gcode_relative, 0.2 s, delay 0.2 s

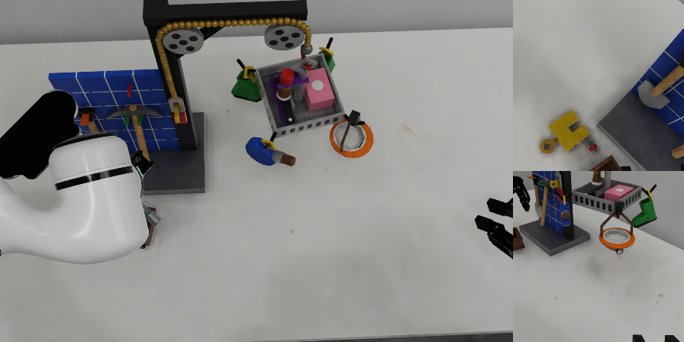R 307 -241 143, 56 59 -58, 73 -68 0, 21. L 389 205 106, 38 13 -91, 69 -70 19, 43. Camera 102 53 794, 39 -2 -92, -6 -100 0

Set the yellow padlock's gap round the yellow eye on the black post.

T1 G91 G1 X0.0 Y0.0 Z0.0 A0.0 B0.0 C0.0 S20.8
T2 G91 G1 X-3.7 Y14.7 Z-9.2 A-0.1 B4.5 C11.2 S44.9
